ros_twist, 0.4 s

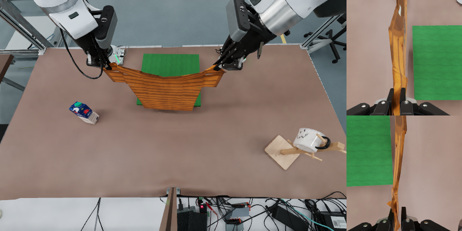R 476 -227 530, 0 4 -100, 100 -5 0, 12. L 497 177 545, -2 -45 -89, -100 3 1, 12. Camera 823 28 932, -34 -2 -94, 0 100 -2

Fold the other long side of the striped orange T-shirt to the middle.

right_twist: {linear: {x: 0.001, y: 0.000, z: 0.000}, angular: {x: 0.00, y: 0.01, z: 0.00}}
right_gripper: {position: 0.000}
left_twist: {linear: {x: -0.001, y: 0.001, z: 0.001}, angular: {x: 0.00, y: 0.00, z: 0.00}}
left_gripper: {position: 0.000}
